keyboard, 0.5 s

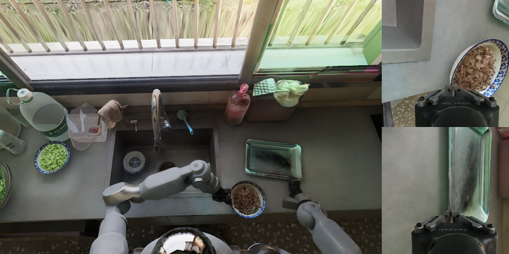R 501 1256 330, 9 69 71, 9 -72 69, 7. L 190 1224 198, 54 80 -28, 84 -51 17, 4. Camera 1270, 0 90 45, 100 0 0

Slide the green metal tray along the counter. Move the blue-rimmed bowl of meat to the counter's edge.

R> d26 r6 s58 e3 x7 L> a19 r28 s30 x4
